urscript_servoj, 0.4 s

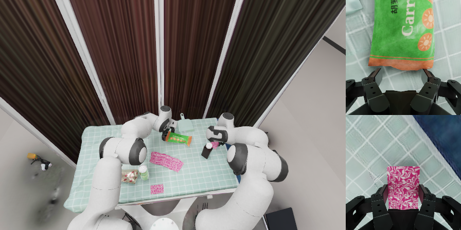R joints -30 33 20 -113 -17 143 -11, 601 -359 59, 0 2 -100, -56 -83 -1, 52. L joints -6 52 -14 -84 16 132 29, 673 31 18, -2 1 -100, -98 18 2, 68. Camera -50 -20 1161, 64 0 -77, 2 -100 2
servoj([-0.5236, 0.5693, 0.3491, -1.9793, -0.2898, 2.5021, -0.1898]) # right
rq_move(98) # right
servoj([-0.1133, 0.8990, -0.2503, -1.4708, 0.2717, 2.3122, 0.5055]) # left
rq_move(50) # left

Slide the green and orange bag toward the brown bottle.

servoj([-0.5053, 0.6180, 0.3254, -1.9668, -0.3141, 2.5391, -0.1730]) # right
servoj([-0.1831, 0.8997, -0.2447, -1.4709, 0.2541, 2.3182, 0.3688]) # left
